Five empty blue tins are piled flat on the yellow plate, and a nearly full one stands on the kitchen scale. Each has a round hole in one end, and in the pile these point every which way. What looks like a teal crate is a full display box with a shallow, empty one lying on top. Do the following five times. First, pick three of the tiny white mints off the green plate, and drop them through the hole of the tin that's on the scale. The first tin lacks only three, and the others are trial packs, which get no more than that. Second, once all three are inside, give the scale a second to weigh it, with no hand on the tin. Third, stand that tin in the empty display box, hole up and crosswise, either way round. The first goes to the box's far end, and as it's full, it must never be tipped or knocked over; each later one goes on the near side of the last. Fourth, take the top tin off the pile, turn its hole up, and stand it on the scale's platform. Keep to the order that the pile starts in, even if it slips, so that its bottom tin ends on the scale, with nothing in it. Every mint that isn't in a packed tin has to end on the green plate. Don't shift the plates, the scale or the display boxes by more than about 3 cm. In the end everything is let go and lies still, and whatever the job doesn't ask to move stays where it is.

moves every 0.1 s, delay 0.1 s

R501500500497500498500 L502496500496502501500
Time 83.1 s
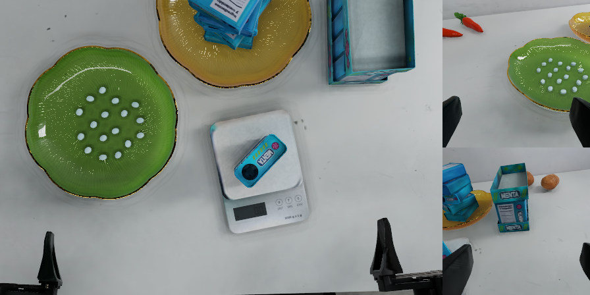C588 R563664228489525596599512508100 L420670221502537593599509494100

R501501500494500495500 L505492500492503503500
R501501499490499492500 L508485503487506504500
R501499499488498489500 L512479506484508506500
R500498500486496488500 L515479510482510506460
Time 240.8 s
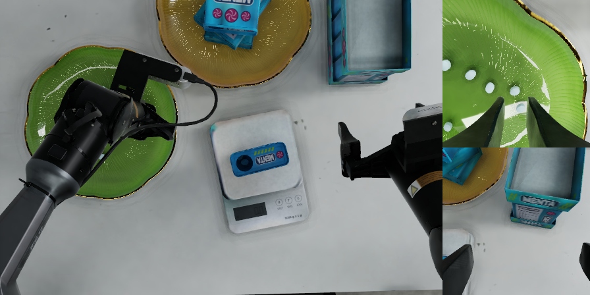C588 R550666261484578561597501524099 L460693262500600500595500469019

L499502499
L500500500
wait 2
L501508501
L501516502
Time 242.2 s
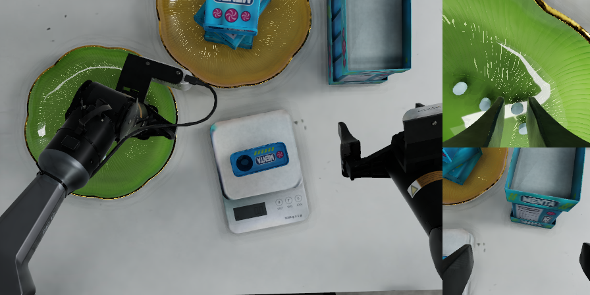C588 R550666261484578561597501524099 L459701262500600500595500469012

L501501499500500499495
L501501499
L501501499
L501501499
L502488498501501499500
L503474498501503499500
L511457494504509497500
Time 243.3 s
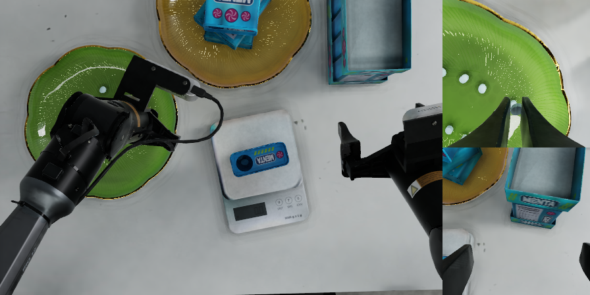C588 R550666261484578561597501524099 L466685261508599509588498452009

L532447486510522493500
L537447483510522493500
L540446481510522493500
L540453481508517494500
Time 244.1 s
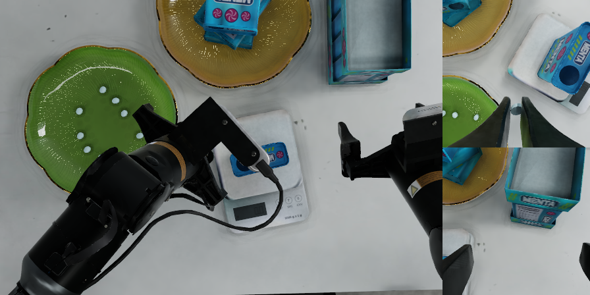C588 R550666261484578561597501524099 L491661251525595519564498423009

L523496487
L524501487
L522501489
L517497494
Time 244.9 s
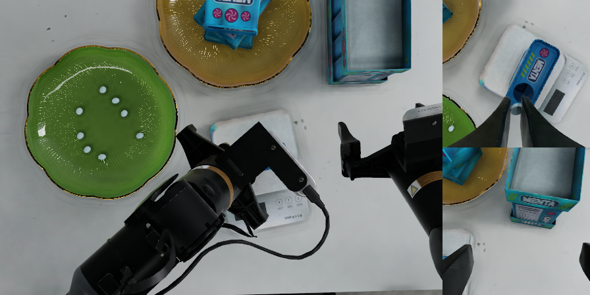C588 R550666261484578561597501524099 L501664246524595518564498423009

L505503499
L504504499
L504504499
L504502499
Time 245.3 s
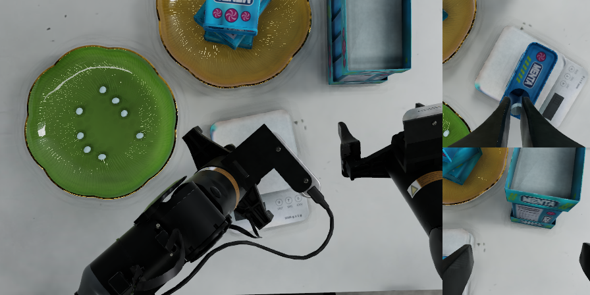C588 R550666261484578561597501524099 L502667246524595518564498423009

L503499500
L501497500
L500496500
L500496500
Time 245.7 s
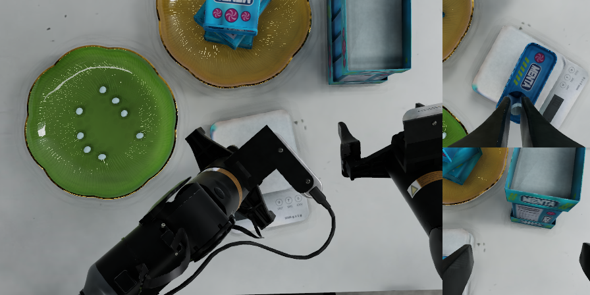C588 R550666261484578561597501524099 L503668246524595518564498423009

L501495501
L501496501
L501496500
L501496500
L501496500
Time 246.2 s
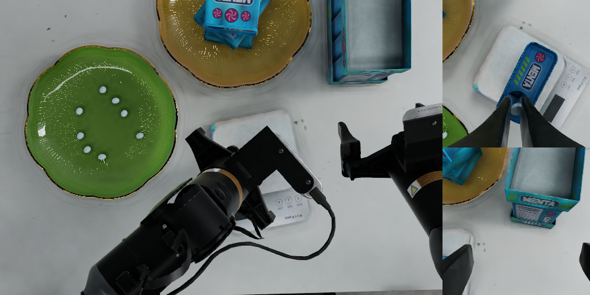C588 R550666261484578561597501524099 L503668246524595519564499423009

L500496501
L500497500
hold
hold
L499499500500500500511
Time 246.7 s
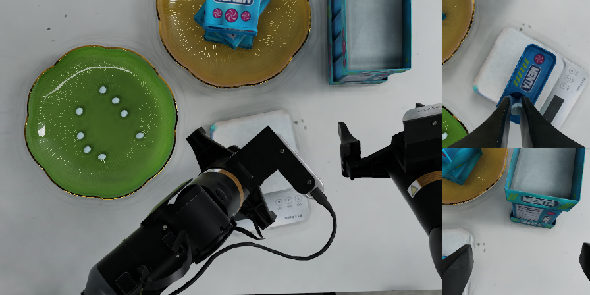C588 R550666261484578561597501524099 L503667246524595519564499423010

L499499500500500500511
L499499500500500500507
hold
hold
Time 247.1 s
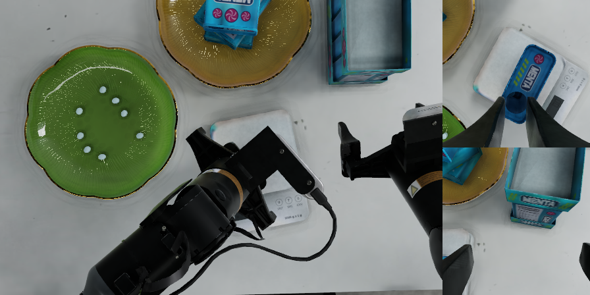C588 R550666261484578561597501524099 L503667246524595519564499423019

hold
L488494504
L477488508499500501500
L465490512498500503500
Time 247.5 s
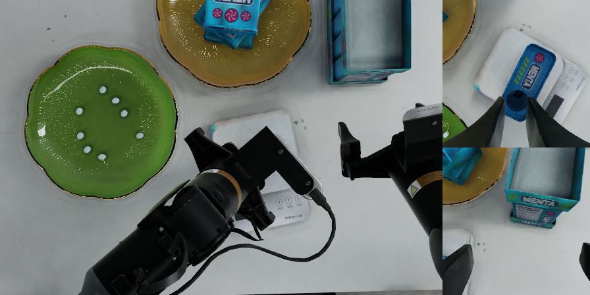C588 R550666261484578561597501524099 L501665247524595520564500423019

L459497513496500504500
L458502512496500504500
L470505506496500503500
L470508506496500503500
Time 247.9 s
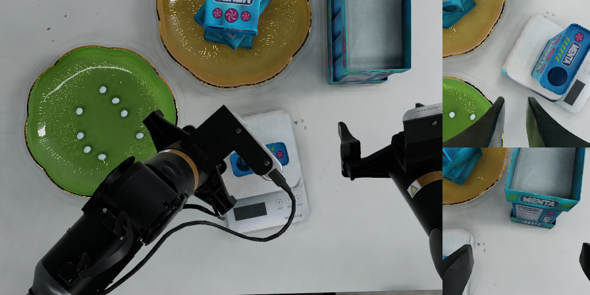C588 R550666261484578561597501524099 L487663252521596518565500424019

L466511508495499504500
L461513510495500504500
L470511507496500503500
R493499496497499500500 L471512506496500503500
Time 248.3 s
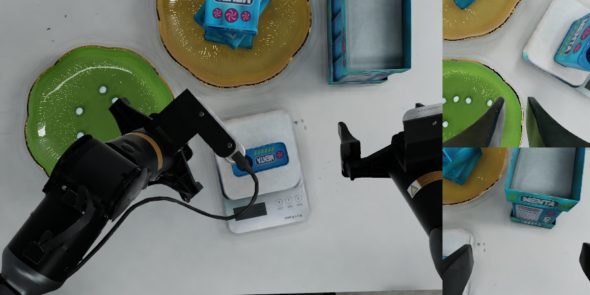C588 R550666261484578561597501524099 L476665255517597515565500424019

R485498492495498500500 L468514507495499504500
R480497489493497500500 L463517508494499504500
R486497491494498500500 L470515506495500503500
R481496488494499499500 L471518506495500503500
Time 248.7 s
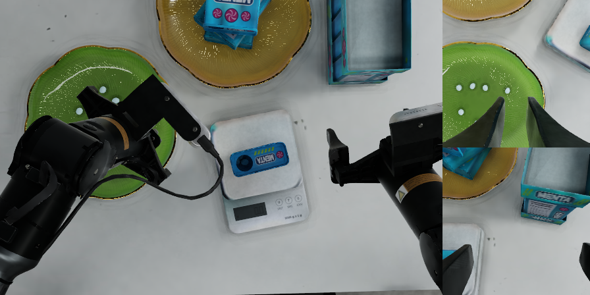C588 R544665258482581556597503526099 L466667259514598513566500425019

R473495484493499498500 L469522507494500504500
R467494481492499498500 L465525508493500504500
R477496487494500498500 L472522505494500504500
R477497486497501497500 L472524505494500504500
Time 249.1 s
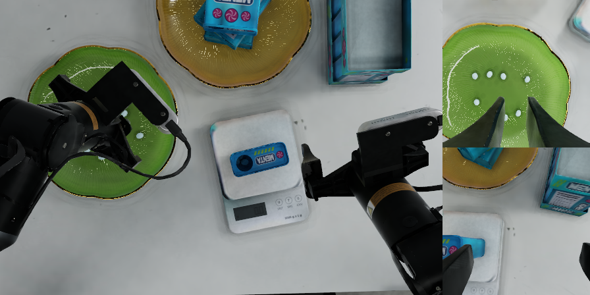C588 R534664252482585550596504528099 L455671262510599509566500425019

R473497484499502496500 L470527506494499504500
R468496482500503496500 L465531508494499504500
R478496488500503496500 L472526505495500504500
R479497488503503498500 L475528506496500503500
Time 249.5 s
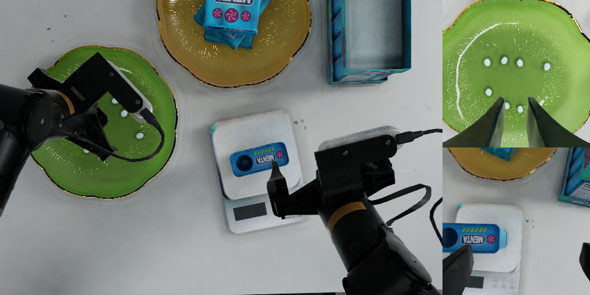C588 R524663247485586549596501528099 L446677264507600504568498426019

R478498488505503498500 L477529507496500503500
R477499488506503499500 L478530507496500503500
R481499490506503499500 L479528506497500503500
R487498494505503499500 L483523504498500502500
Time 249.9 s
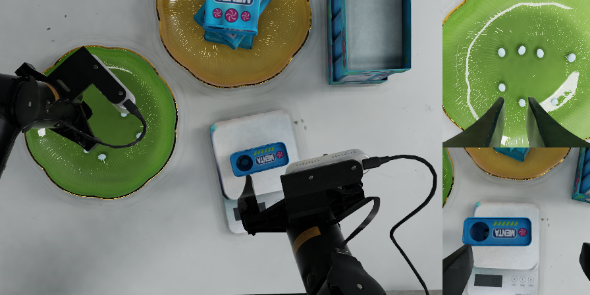C588 R516663242486582555597499526099 L439684266504600501568498426019

R491501496504503499500 L488521502
R494502497504502500500 L492521501
R496503498504502500500 L494520500498500501500
R498504498503502499500 L495519499
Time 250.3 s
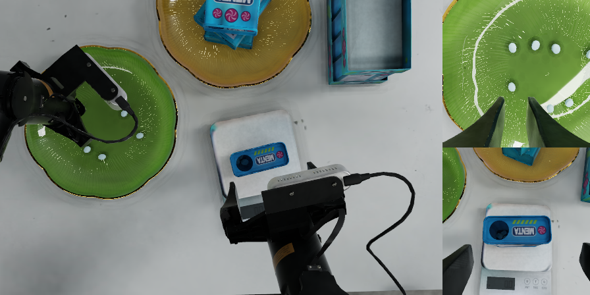C588 R513664241485580558597500525099 L437688267504600501568499426019

R498505498503501499500 L495518499
R498505498 L495518499
R498505498502501499500 L494518499
R498504499 L495515499
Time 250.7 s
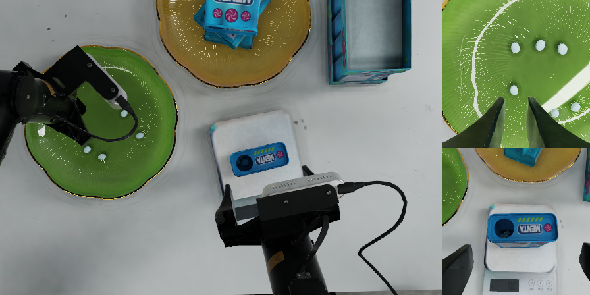C588 R511665240486579560597499524099 L436690267503600501568499427019

R500502499 L496512498
L497510498
R503501501 L498510497
R503501501 L498510497
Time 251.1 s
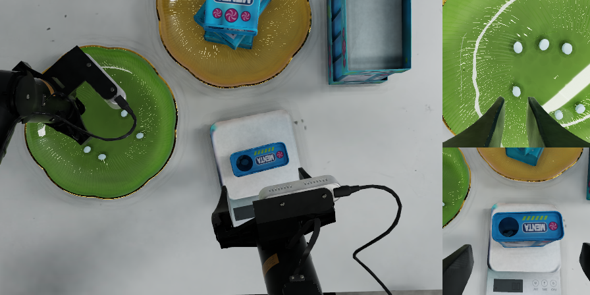C588 R510665239485578560597500523099 L435691267503600501568499426019

R503501501 L498510497
R503500501 L498507498
L499504499
hold
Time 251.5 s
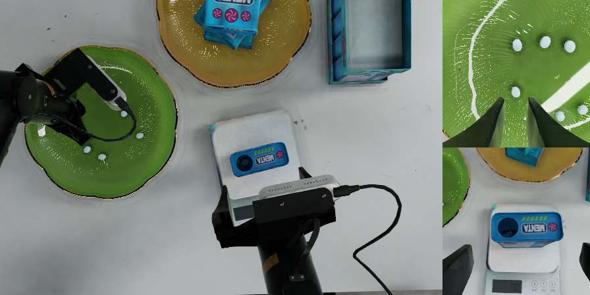C588 R510665239486578561597499524099 L435693267503600500568498426019

hold
hold
hold
hold
hold
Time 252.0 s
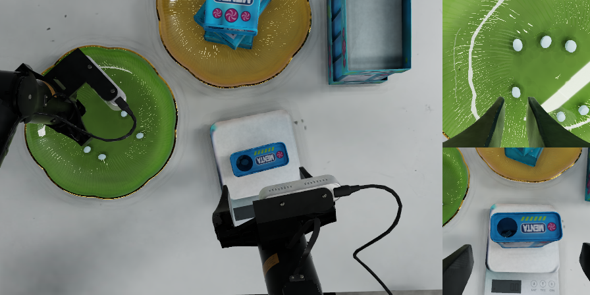C588 R511665240486578561597499523099 L435694267503600500568498426019

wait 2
R499508504501499500500
R499516509
R497521513502499501500
R494522516
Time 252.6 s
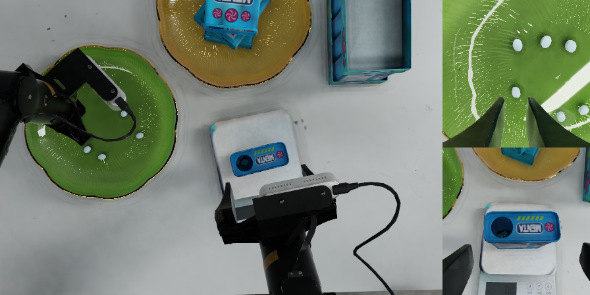C588 R512670241488578562597496524099 L435694267503600500568498426019

R493518515
R493515514
R494512511
R495510509
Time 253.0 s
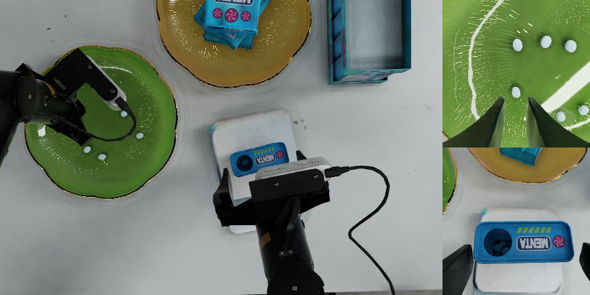C588 R510675246487577563597496524099 L435694267503600500568498426019

R496506505
R496503503
R497501501499500502474
R498501501499500502474
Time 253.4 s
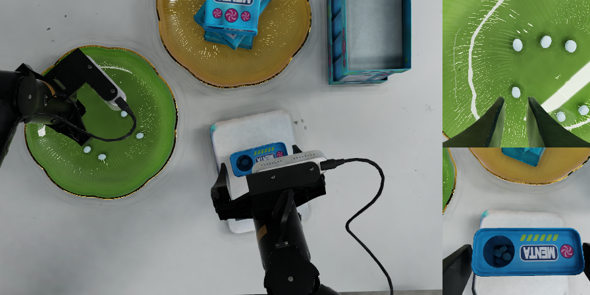C588 R510677247487577563597497525086 L435694267503600500568498426019

R497500501499500502487
R497500501499500502494
R498500500499500501494
R498500500500500501494
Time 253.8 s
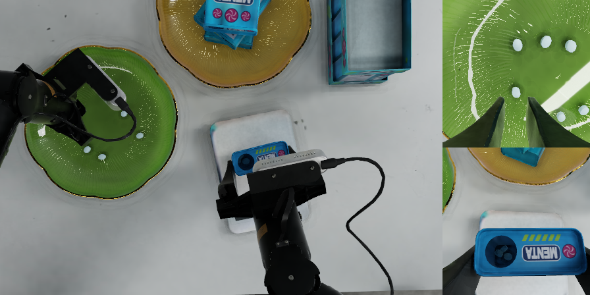C588 R510677247487577563597497524080 L435694267503600500568498426019

R501488502500500501504
R503476503
R517462512500502501500
R530452521501505500500
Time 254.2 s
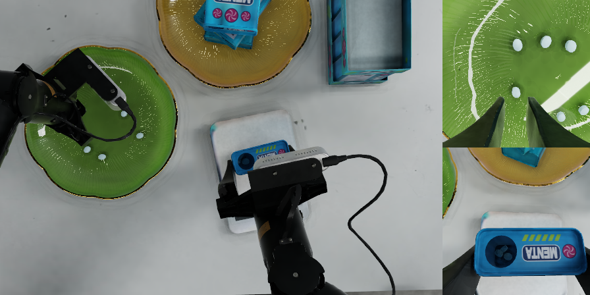C588 R512670250485577562597500524080 L435694267503600500568498426019

R543452528502507499500
R548455529501507498500
R544463525501506499500
R539468522501505499500
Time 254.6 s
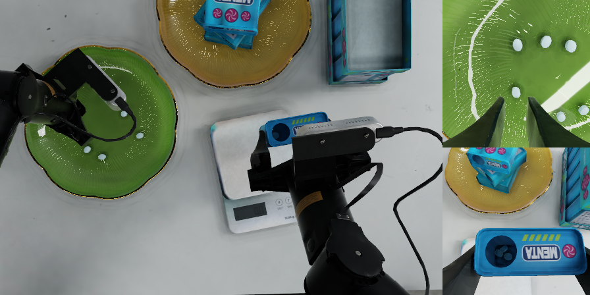C588 R525659259491577563599499515080 L435694267503600500568498426019

R535472519501504499500
R523479512
R523479513501502500500
R526478515501503500500
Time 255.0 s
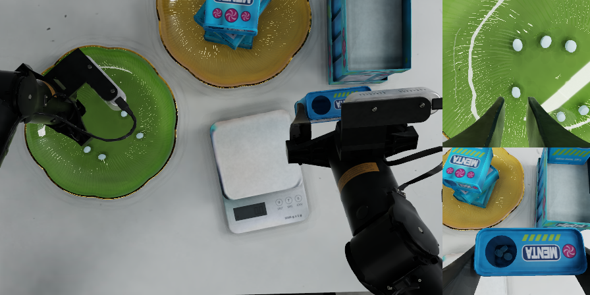C588 R534653265494578563599498511080 L435694267503600500568498426019

R531475519502504500500
R522481513
R523484514501503499500
R527485517500503499500
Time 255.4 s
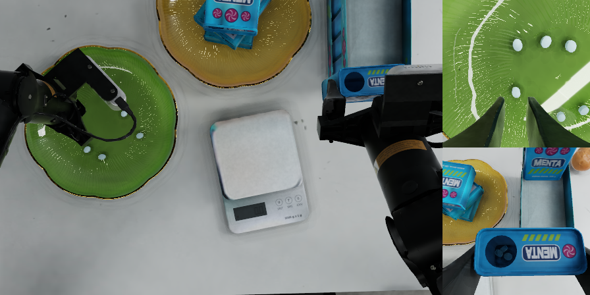C588 R542647271497576564600499506080 L435694267503600500568498426019

R531484520500504500500
R523487514
R515495515500501500500
R509500518
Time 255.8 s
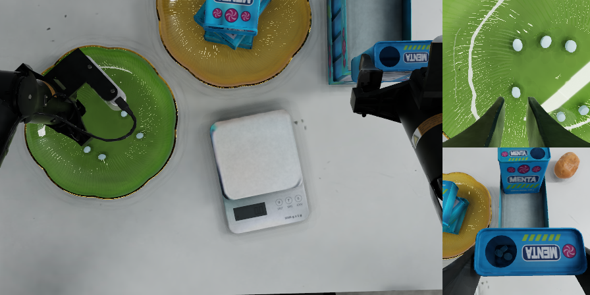C588 R551644278499577564600499502080 L435694267503600500568498426019

R507502519500501499500
R505499518
R501496516
R499494515503499500500
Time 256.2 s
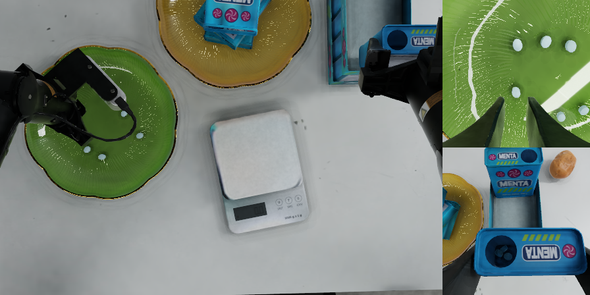C588 R553647283502578562600498500080 L435694267503600500568498426019

R498494513503499501500
R497494512503499501500
R497494512
R497494512
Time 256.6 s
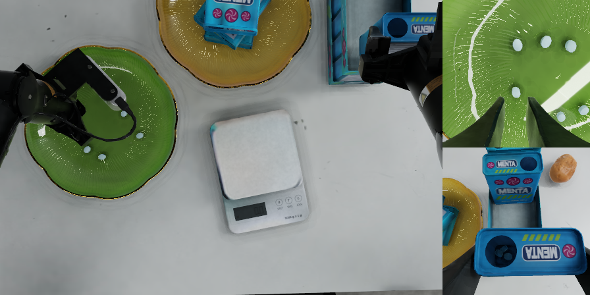C588 R553647286501578562600498500080 L435694267503600500568498426019

R497493511
R498493508
R498493505
R498492503
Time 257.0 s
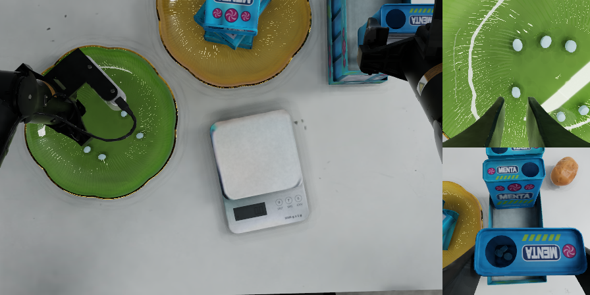C588 R553648288501578562600498500080 L435694267503600500568498426019

R498492503
R498492503
R497492503
R498493502
R498496501
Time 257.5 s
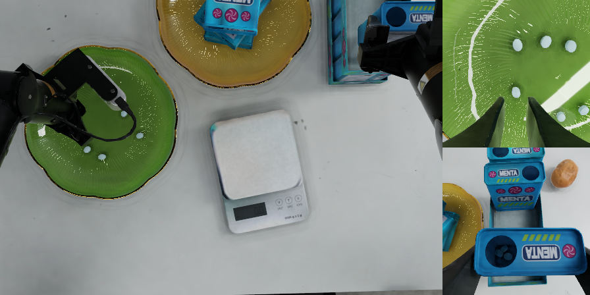C588 R552647289501577564600499501080 L435694267503600500568498426019

R499497500
R499498500
R499498500
R499498500
R499498500
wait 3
R498502509
R497504520500499499500
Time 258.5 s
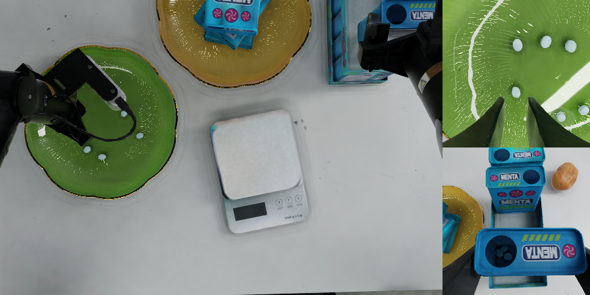C588 R552645291500576565600499501080 L435694267503600500568498426019

R496507526
R497510525
R498511521
R499509515
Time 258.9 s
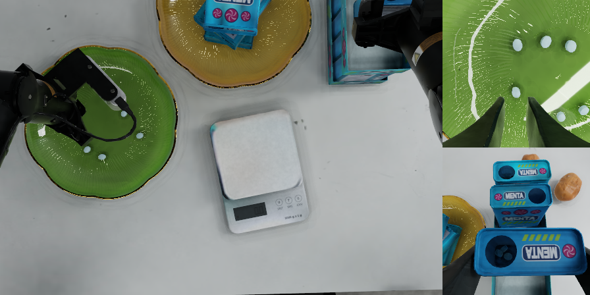C588 R550646298500576565600498502080 L435694267503600500568498426019

R500508512
R501507510
R501507510
R502508509
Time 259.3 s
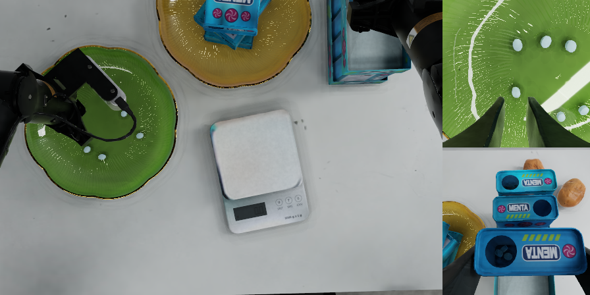C588 R549647302499575566600498503080 L435694267503600500568498426019

R502508509
R502508508497500499500
R503509506497500499500
R504509502497501499500
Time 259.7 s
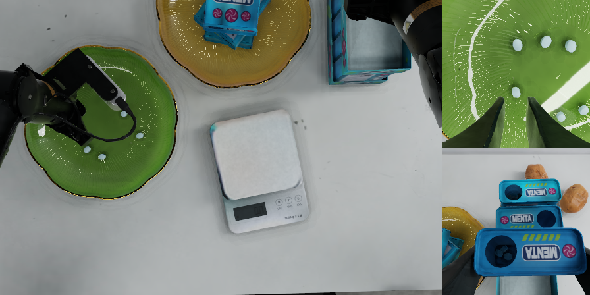C588 R548647305499575566600498504080 L435694267503600500568498426019

R505509500496501499500
R505509499497501499500
R505509499497501499500
R505509498497502499500
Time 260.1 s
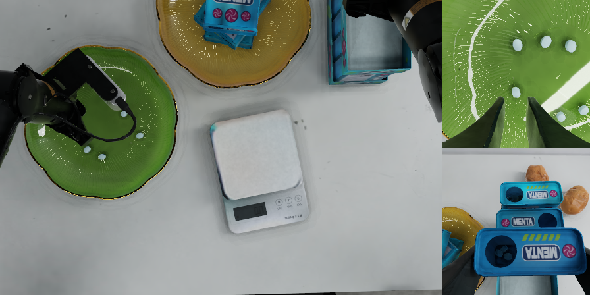C588 R548647305499575566600498504080 L435694267503600500568498426019

R504508498497501499500
R503506498
R503504499
R502502500
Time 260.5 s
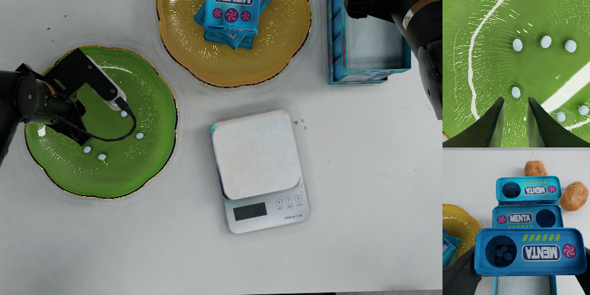C588 R549648305500577564600498503080 L435694267503600500568498426019

hold
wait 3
R500503500
R500506500
R500508500
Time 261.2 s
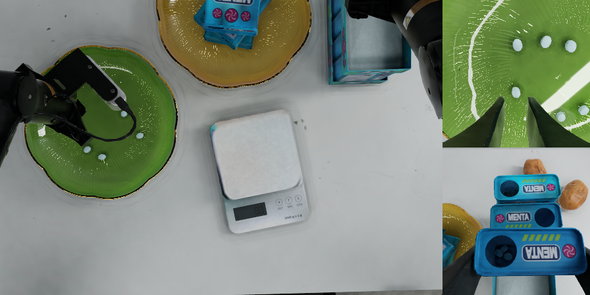C588 R550650304500578563600497503080 L435694267503600500568498426019

R499508501
R499505503
R499505504
R499505504
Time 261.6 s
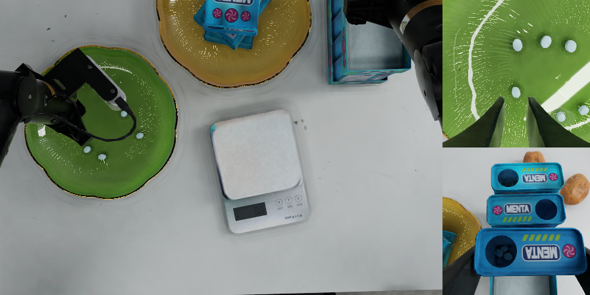C588 R550653304501578562600497503080 L435694267503600500568498426019

R499504504
R499505503
R499505503
R499504503
